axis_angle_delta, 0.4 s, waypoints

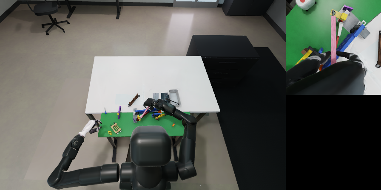R 501 -32 146, -6 9 -99, 70 71 2, 11, tips 3 95 165, 2 129 183, -10 96 122, -27 101 119, -48 106 117. L 360 342 170, 21 -78 -59, 93 -3 36, 19, tips -4 104 163, -3 145 171, 7 110 114, 24 113 115, 42 111 114. Camera -88 40 1249, 56 -3 -83, -4 -100 1

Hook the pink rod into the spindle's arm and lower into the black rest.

right position: -0.8 -1.0 -1.0; rotation: 0.52 0.75 -0.39 5.4; gripper: 0.0; thumb: 0.0 0.0 0.0; index: 0.0 0.0 0.0
left position: 0.0 0.0 0.0; rotation: -0.95 0.19 0.23 0.2; gripper: 2.4
